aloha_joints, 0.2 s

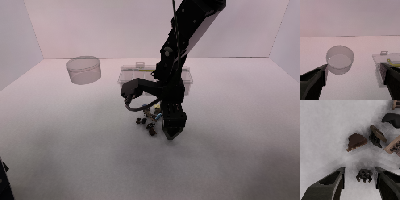R joints 48 27 32 -2 31 -38, 220 -34 17, 0 0 -100, 100 2 0, 35. L joints -5 -55 61 -5 19 0, 270 268 335, 90 -12 -42, -9 -99 10, 69. Camera -101 11 337, 81 1 -59, 1 -100 -1
[-0.087, -0.964, 1.058, -0.087, 0.335, -0.003, 1.00, 0.843, 0.465, 0.552, -0.043, 0.550, -0.670, 0.51]

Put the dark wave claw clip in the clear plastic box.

[-0.087, -0.964, 1.058, -0.087, 0.335, -0.003, 1.00, 0.842, 0.481, 0.541, -0.053, 0.550, -0.655, 0.32]
